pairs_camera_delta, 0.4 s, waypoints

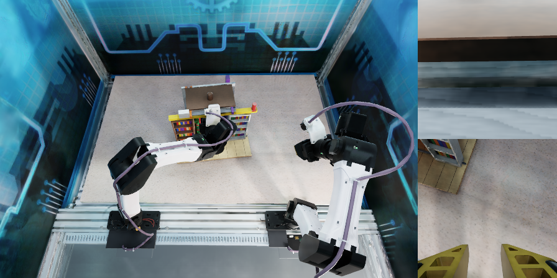R 315 23 768, -22 -6 97, 91 -37 18, 23. L 6 -91 936, -10 -66 74, 99 -10 5, 27. Camera 942, -2 -48 -88

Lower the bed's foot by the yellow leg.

R: position x=+0 y=+0 z=+0 rotation rx=-0.1 ry=+0.0 rz=+0.0 grip=+1 | L: position x=+3 y=-5 z=+0 rotation rx=-0.1 ry=+1.0 rz=+0.6 grip=+1
